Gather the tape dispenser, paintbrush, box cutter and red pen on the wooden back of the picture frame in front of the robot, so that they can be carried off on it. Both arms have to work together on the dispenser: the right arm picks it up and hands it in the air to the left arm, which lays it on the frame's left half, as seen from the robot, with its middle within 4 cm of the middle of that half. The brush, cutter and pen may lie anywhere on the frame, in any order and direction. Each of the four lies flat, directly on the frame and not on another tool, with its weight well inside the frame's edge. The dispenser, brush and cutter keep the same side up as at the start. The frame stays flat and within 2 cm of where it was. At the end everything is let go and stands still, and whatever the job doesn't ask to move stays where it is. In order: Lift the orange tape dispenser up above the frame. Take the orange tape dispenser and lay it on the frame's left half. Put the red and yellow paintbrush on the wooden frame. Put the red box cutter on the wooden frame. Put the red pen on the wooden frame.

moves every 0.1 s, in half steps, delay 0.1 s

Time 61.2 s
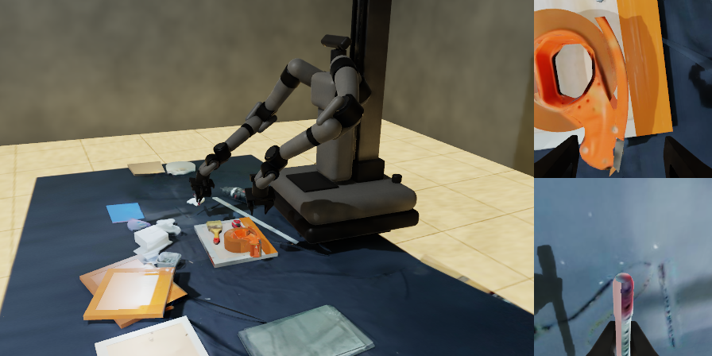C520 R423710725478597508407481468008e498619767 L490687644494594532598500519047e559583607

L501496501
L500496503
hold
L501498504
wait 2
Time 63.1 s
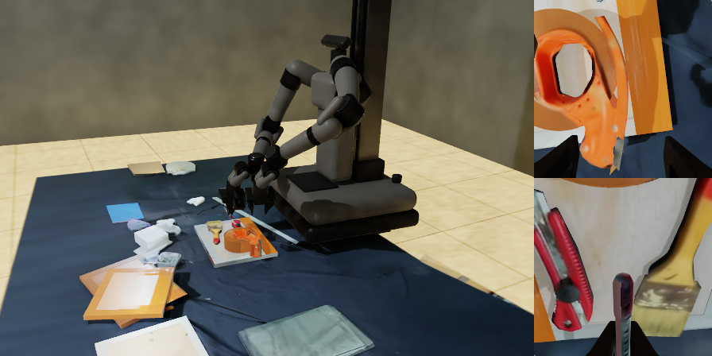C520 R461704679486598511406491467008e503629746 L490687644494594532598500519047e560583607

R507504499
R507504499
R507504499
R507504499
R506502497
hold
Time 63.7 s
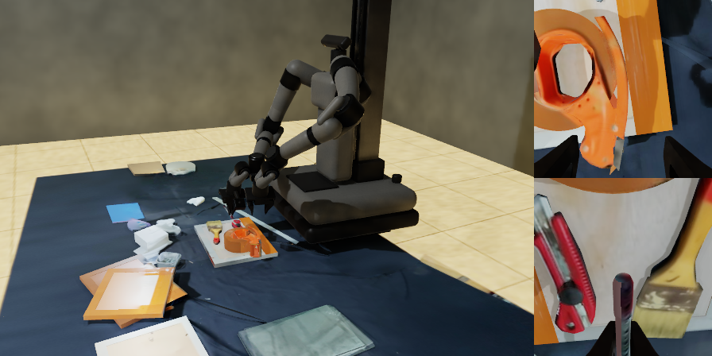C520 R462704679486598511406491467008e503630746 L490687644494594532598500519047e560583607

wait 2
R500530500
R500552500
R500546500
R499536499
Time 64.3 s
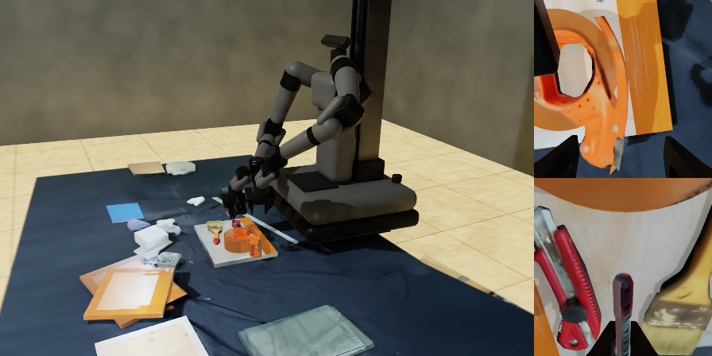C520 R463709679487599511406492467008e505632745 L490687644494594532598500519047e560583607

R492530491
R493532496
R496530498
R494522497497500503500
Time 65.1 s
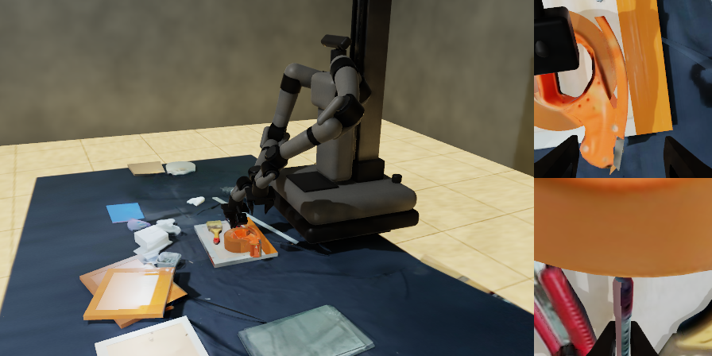C520 R463720679487599511406491467008e509636741 L490687644494594532598500519047e560583607

R493514498
R494512497
R494508497
R493502498
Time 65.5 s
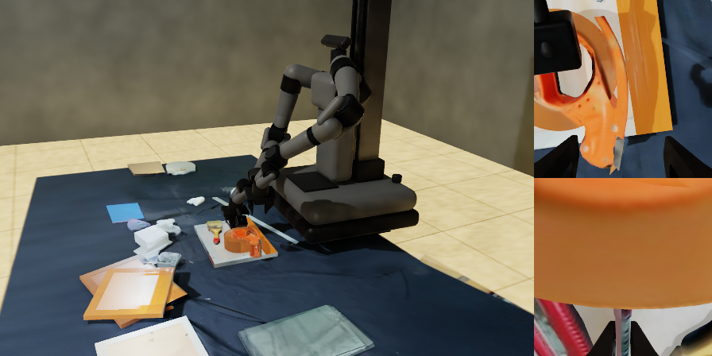C520 R463722679487599511406491467008e510637740 L490687644494594532598500519047e560583607

R493500498
R493500498
R493500498
R492498497
R494500500
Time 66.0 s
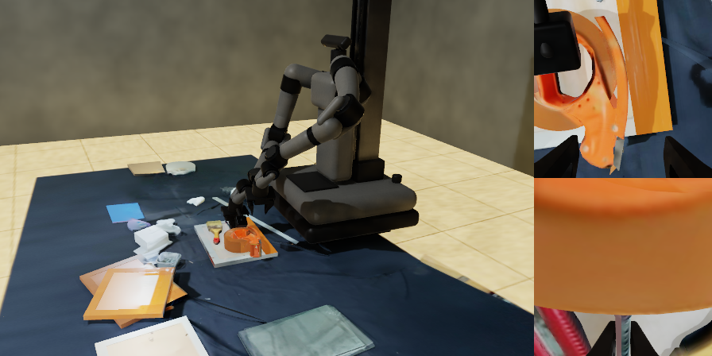C520 R463722679486599510406491467008e510637740 L490687644494594532598500519047e560583607

hold
hold
hold
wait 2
R499500499500500500515
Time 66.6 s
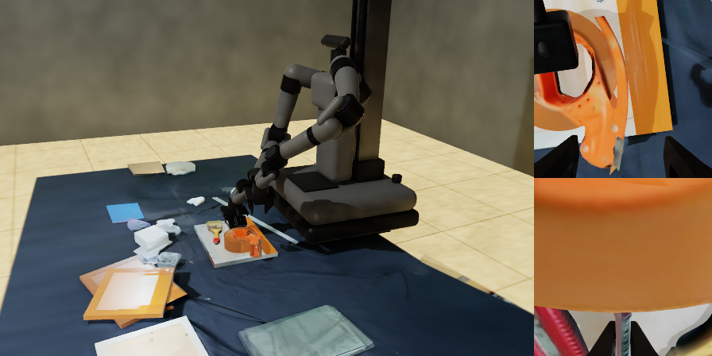C520 R463722679486598510406490467008e510637740 L490687644494594532598500519047e560583607

R499500499500500500515
R500498500500500500510
hold
hold
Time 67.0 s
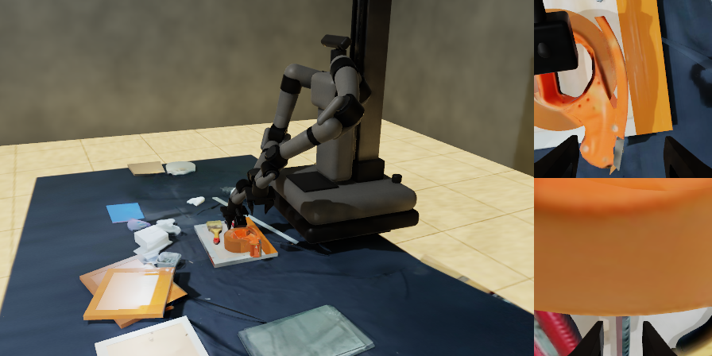C520 R463722678486598510406490467021e510637740 L490687644494594532598500519047e560583607

hold
R501488501
R500476500
R501458501
R500442503
R498420513
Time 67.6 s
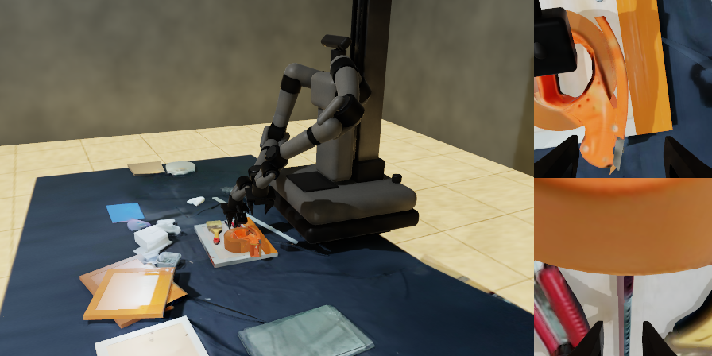C520 R463719678486599510406490467021e509636742 L490687644494594532598500519047e560583607

R498408524
R494404531
R492408532
R497426528
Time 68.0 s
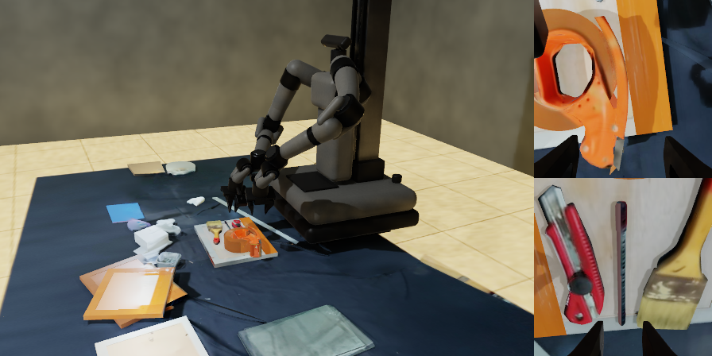C520 R463699681486599510406490467021e502628750 L490687644494594532598500519047e560583607

R498442521e464440523
R501470516e474456511
R491484505
R491494503
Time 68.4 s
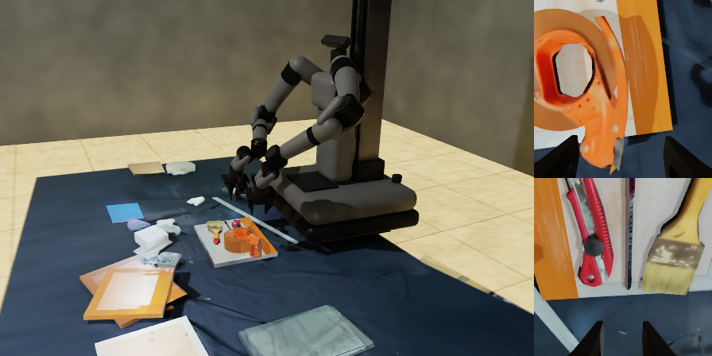C520 R464690685488599511406493467021e497619754 L490687644494594532598500519047e560583607

R496498501
R497498503
R497498503
hold
hold
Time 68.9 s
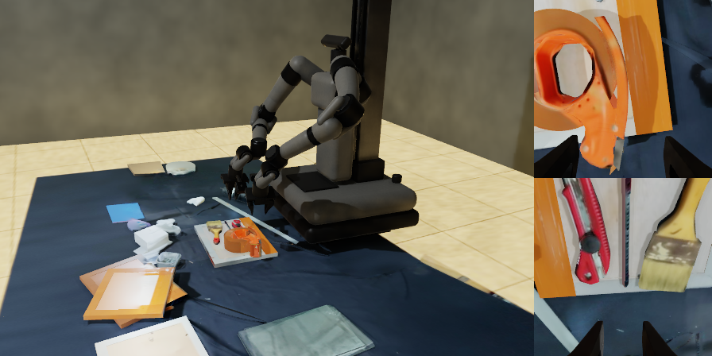C520 R464690685487599511406492467021e497619754 L490687644494594532598500519047e560583607

hold
hold
hold
hold
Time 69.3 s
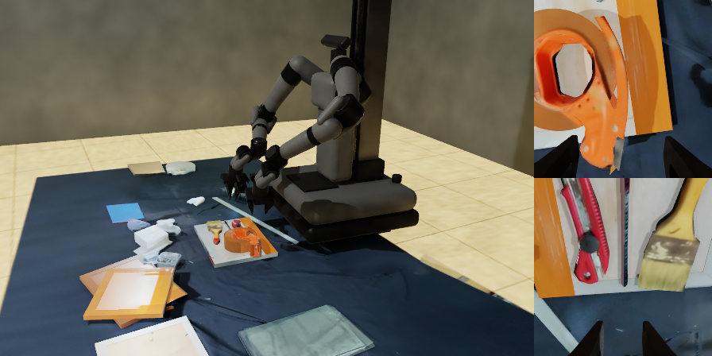C520 R464690685487599511406491467021e497619754 L490687644494594532598500519047e560583607

hold
hold
hold
hold
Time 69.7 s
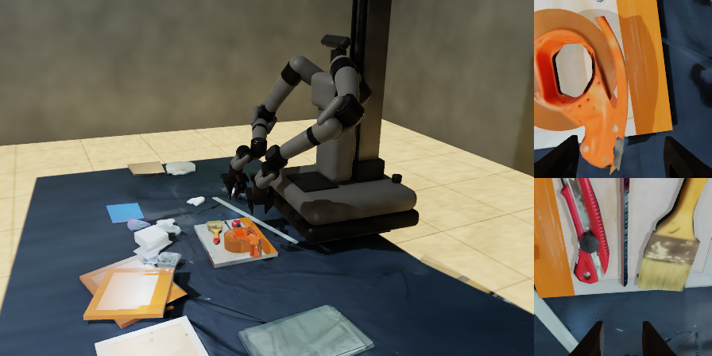C520 R464690685487599511406491467021e497619755 L490687644494594532598500519047e560583607

hold
hold
hold
hold
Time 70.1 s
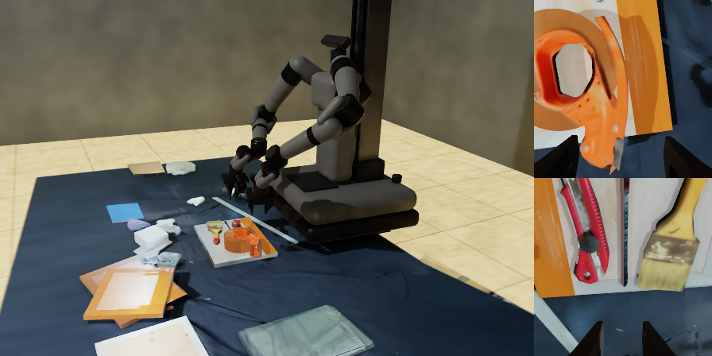C520 R464690685487599511406491467021e497619755 L490687644494594532598500519047e560583607

done
